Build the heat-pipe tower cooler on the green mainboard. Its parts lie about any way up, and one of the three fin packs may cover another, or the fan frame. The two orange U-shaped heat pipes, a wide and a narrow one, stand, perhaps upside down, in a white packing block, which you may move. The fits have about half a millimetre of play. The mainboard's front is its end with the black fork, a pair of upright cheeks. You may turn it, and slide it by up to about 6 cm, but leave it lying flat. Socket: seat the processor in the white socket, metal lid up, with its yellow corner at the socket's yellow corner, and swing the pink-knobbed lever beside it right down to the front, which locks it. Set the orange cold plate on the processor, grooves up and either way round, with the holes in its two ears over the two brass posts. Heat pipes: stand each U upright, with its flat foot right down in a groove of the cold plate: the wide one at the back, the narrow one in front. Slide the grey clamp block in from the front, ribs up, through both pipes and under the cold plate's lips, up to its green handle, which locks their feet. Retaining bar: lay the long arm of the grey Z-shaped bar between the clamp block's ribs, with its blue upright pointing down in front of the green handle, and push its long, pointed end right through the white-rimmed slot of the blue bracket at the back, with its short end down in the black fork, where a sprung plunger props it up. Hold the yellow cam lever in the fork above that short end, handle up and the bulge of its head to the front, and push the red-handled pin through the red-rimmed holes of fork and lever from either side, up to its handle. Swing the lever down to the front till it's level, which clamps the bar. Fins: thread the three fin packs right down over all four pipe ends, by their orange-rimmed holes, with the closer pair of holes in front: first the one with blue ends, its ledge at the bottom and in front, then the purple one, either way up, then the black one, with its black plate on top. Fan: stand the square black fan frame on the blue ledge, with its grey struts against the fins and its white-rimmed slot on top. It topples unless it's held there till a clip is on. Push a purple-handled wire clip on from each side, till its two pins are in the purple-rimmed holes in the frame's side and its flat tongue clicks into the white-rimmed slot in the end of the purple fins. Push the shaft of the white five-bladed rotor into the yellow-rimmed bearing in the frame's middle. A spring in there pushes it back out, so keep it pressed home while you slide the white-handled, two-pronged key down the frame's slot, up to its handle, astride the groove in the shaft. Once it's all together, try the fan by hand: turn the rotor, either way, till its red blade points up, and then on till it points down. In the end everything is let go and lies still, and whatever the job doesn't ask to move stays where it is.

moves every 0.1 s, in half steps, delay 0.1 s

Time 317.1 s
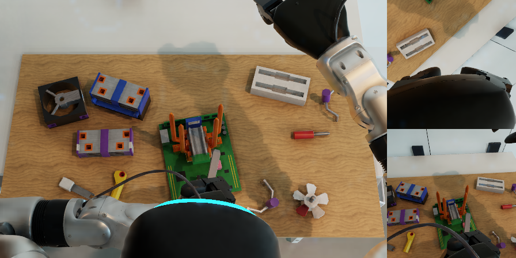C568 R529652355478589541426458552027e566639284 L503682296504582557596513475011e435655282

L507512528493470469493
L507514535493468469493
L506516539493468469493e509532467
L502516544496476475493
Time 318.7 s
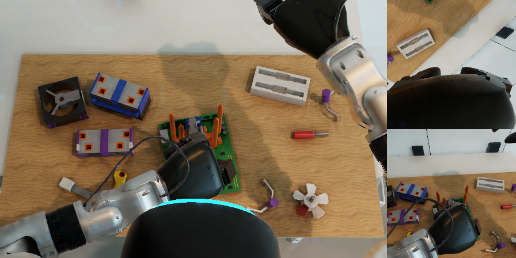C568 R529652355478589541426458552027e566639284 L501693315508585552598484511011e437663275

L506492495
L506492495
L508492494
L508492494
L506494495
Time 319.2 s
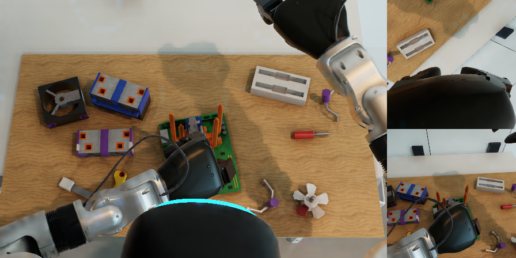C568 R529652355478589541426458552027e566639284 L502692315509585552598484510011e437663275

L505496496
hold
hold
hold
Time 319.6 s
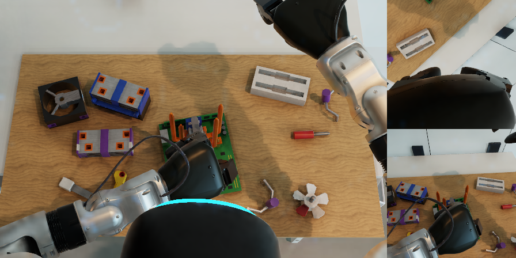C568 R529652355478589541426458552027e566639284 L502692315510585552598483509011e437663275

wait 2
L499504498
L499506498502498499493
L498508501
L497510502
L497512502
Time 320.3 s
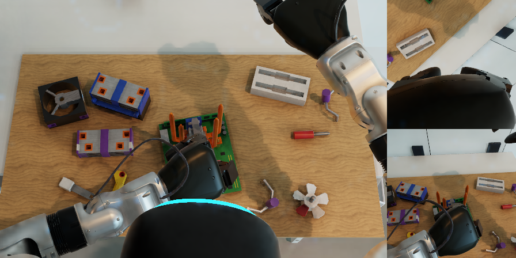C568 R529652355478589541426458552027e566639284 L502693315511585552598482510011e437663275

L500512500
L500514500
L499514498
L500512497
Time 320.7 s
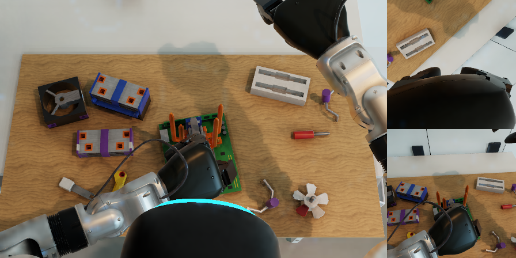C568 R529652355478589541426458552027e566639284 L502694315510584553598482510011e438664274

L500506497
hold
hold
hold
L500506500
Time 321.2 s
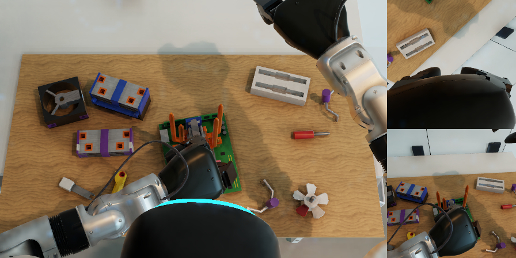C568 R529652355478589541426458552027e566639284 L502695315510585552598482510011e438664274

L500508500
L500510500
L499512498
L499514498
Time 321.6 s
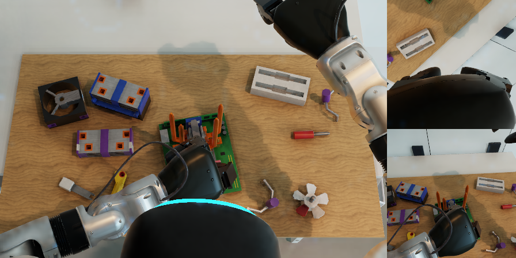C568 R529652355478589541426458552027e566639284 L502696315511584553598481510011e438664274

L499516498
L498516497497498502493
L499518496
L499518496
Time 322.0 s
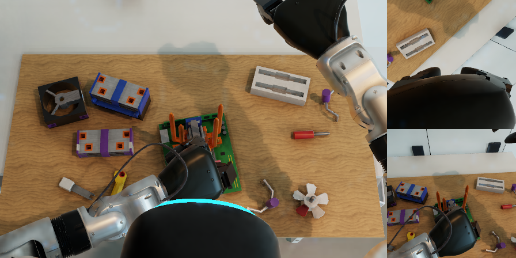C568 R529652355478589541426458552027e566639284 L502697315511584554598481510011e438665274

L499520496
L498516494
L499514493494502502493
L499512493494502502493
